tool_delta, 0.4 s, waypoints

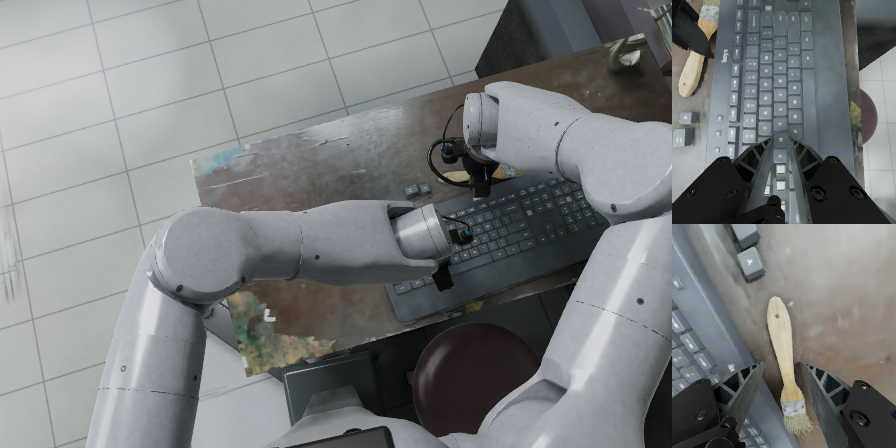R 273 974 336, 12 99 0, 3 0 100, 39. L 185 955 173, 32 94 11, 33 0 -94, 16. Camera 990, 0 97 24, 100 0 0

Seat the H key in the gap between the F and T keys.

R498500483500500500501 L500500500500500501510
